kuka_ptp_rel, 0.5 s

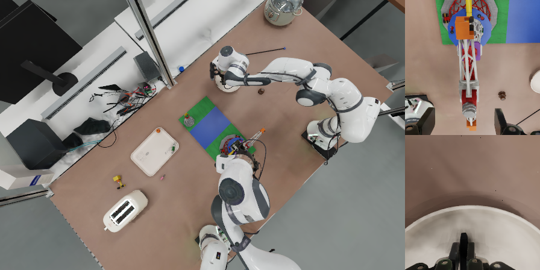R joints 16 61 2 -58 -3 116 -27, 726 -293 19, -5 -5 -100, 75 -66 0, 10. L joints 30 -48 -59 -118 -67 100 -104, 302 35 439, 1 -50 -87, 100 -1 2, 65. Camera 409 205 1181, 10 -9 -99, -68 -74 0

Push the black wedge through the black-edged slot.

R: PTP_REL {A1 -0.21, A2 -3.73, A3 0.64, A4 -1.25, A5 0.91, A6 -2.56, A7 1.21}
R: GRIP(0.0)
L: PTP_REL {A1 2.81, A2 5.43, A3 1.97, A4 1.25, A5 2.77, A6 -3.64, A7 13.78}
L: GRIP(37.2)
